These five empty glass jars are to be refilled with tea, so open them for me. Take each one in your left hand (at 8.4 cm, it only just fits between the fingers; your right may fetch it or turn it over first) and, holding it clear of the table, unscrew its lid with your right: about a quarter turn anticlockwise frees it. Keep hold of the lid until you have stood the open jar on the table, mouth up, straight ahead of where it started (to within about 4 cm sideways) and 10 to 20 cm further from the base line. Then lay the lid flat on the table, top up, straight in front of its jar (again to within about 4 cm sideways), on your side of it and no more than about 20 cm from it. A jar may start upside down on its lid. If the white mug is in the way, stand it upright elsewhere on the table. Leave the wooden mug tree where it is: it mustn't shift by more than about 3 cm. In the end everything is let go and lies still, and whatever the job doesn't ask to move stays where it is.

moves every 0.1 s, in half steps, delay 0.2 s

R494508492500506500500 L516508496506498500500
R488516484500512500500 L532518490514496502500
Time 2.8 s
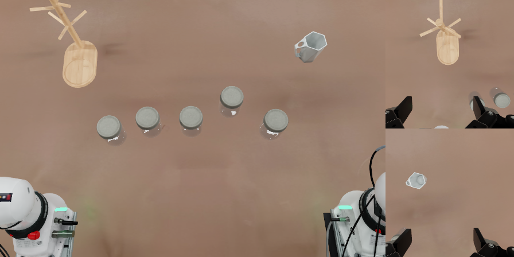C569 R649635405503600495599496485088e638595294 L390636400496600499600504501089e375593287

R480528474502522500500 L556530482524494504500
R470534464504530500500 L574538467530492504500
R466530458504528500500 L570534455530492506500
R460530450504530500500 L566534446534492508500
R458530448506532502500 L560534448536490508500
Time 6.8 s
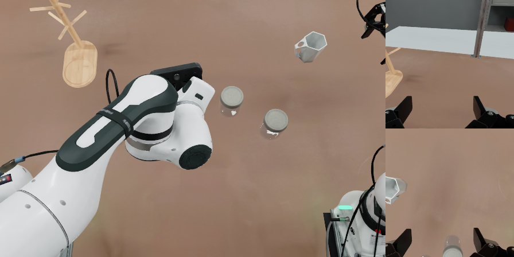C569 R621674369501600498535498406088e629595250 L483687364483547587598500520089e411611235

R498496494504504500500 L570506487520512500500
R498496494 L580510481520514500500
R498498496 L566504488518512500500
L570508487518512500500
L574510485516514498500
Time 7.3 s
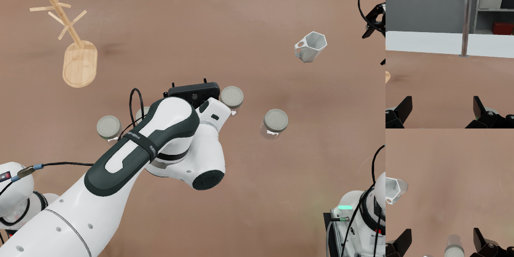C569 R620674368500600500533500406088e628595248 L495692358489542590599500512089e417617232

L584516479516516498500
R500502504 L570510487514512498500
L572512485514512498500
L578516483514514498500
L586520477514516498500
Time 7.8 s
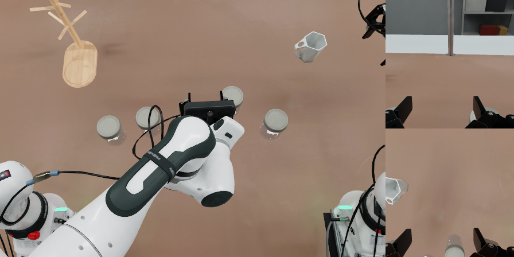C569 R620674368501600501533500405088e628596247 L507697352497538592600499504089e421622229

L572516485514512498500
L574516483514512498500
L578520481514512496500
L588524475514514496500
L574518483512512496500
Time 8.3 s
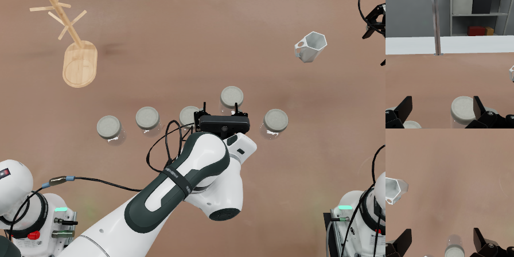C569 R620674368501600501533500405088e628596247 L519702346505536593600500495089e425629227

L576522481512512496500
L580524479512514496500
L588528475510516496500
L574522481510512496500
R500496502 L576526481510512496500
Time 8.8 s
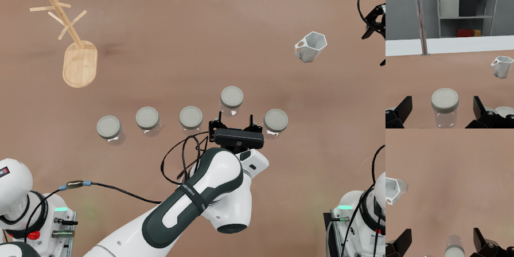C569 R620674368500600500533500405088e628596247 L531707339513532594599500486089e429636225

R500496502 L582530479510512496500
L590534473510516496500
L576528481510512494500
L574538485510512494500
L574548487510512494500
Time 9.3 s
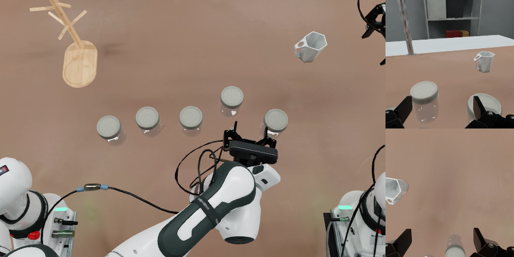C569 R620674368500600500533500405088e628596247 L543713333521530593597501477089e433643225

L580558485508512496500
L568548490508510496500
L562558496508508496500
L556566502506508494500
L554574504506506494500
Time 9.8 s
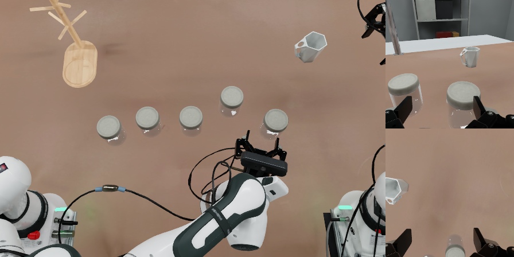C569 R620674369500600500533500405088e628595248 L553722328528528592596502471089e437653226

L546564506506506494500
L540558510506504496500
L532550510504504496500
L528542510504502496500
L524534510502502494500
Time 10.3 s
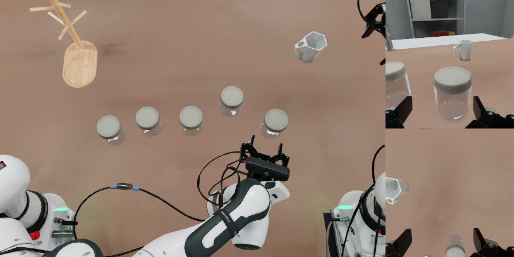C569 R620674369500600500533500405088e628595248 L559734328530526592595502468089e441663228

L522528508502502494500
L518522508502500494500
L518520506
L516520506
L516520508
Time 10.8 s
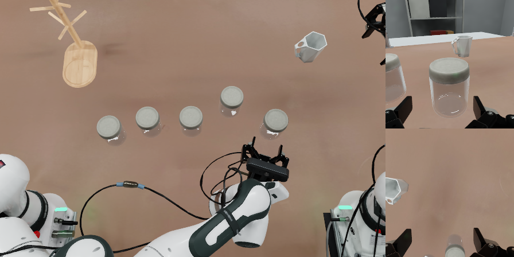C569 R620674368500600500533500405088e628595248 L561741329531526591595502468089e443669230

L514520508e510522518
L512514508e510516516
L512508508504500496500
L512496508506502496500
L512492508508502496500
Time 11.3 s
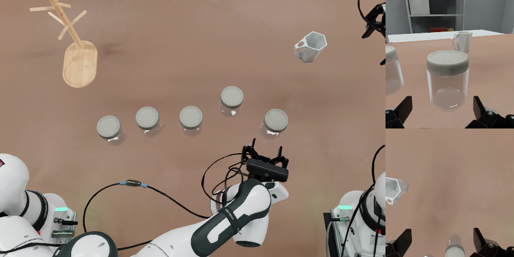C569 R620674368500600500533500405088e628595248 L561745329531528591595501468089e444670232

L510490506508502498500
L510490506508502498500
L510492506506500498500
L508496506
L506498504
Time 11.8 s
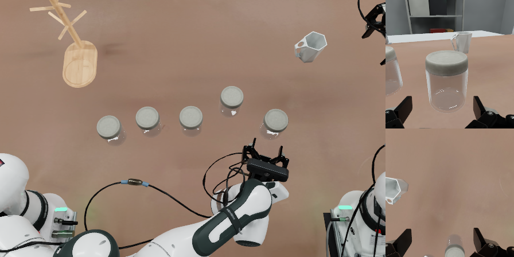C569 R620674368500600500533500406088e628595248 L562745330531526591595500468089e445671233

L504498502
L500498502
hold
L498496500
L500494500
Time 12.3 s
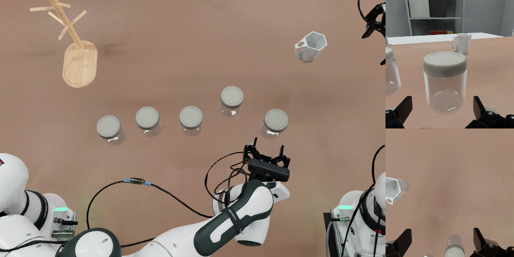C569 R620674368500600500533500406088e628595248 L563745330531525592595500468089e445672234

L498496500
hold
hold
hold
hold
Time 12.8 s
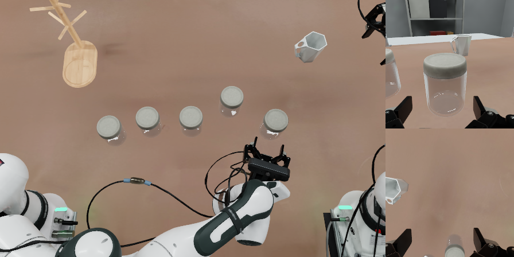C569 R620674368500600500533500406088e628595248 L563744331531524592595500468089e445672234

R496504498 L508502510
R492508498 L518504522
R486514498 L526506536
R482520498 L536510548
R474528498 L536514554
R470534500 L534518556
R462542502 L530520552
R456546506502506500500 L530520550
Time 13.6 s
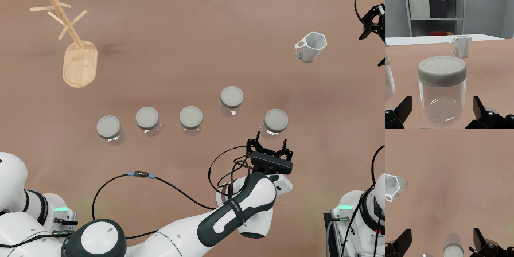C569 R618675368500600499535499406088e628595248 L566745337531524592595499468089e447674239

R450550506502508502500 L528520546e520514562
R446552504502508502500 L526518548e518512564
R444554504504508502500 L514516544
R442556504504508502500 L504512540
R442556502504508502500 L502508524
